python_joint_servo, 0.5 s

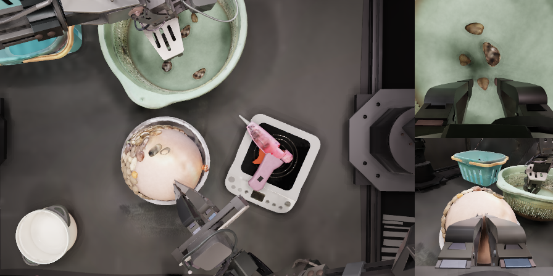R joints 40 23 24 -84 78 136, -82 -36 137, 72 66 -22, 68 -73 0, 2. L joints 24 38 -14 5 62 -4, 224 6 19, 5 -4 -100, -92 -40 -3, 27. Camera 22 -132 689, -3 8 -100, 0 -100 -8
right.servo_j([0.696, 0.402, 0.426, -1.462, 1.365, 2.380])
right.gripper.move(0.002)
left.servo_j([0.412, 0.663, -0.248, 0.082, 1.079, -0.066])
left.gripper.move(0.027)

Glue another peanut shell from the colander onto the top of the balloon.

right.servo_j([0.696, 0.404, 0.426, -1.464, 1.366, 2.382])
left.servo_j([0.411, 0.665, -0.239, 0.081, 1.080, -0.071])
left.gripper.move(0.028)
